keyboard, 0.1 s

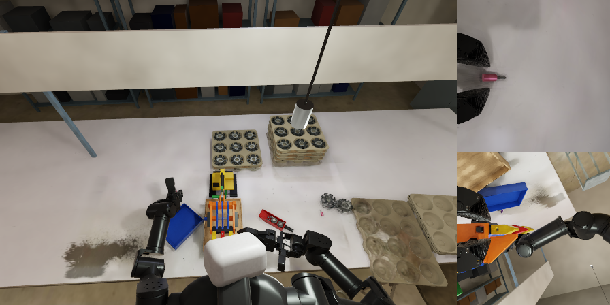R 49 1032 366, -97 10 22, -1 -92 38, 26. L -336 1237 707, -19 71 68, 96 0 27, 30. Camera 1258, 0 77 64, 100 0 0

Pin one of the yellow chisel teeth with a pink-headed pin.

L> f2 w2 x2
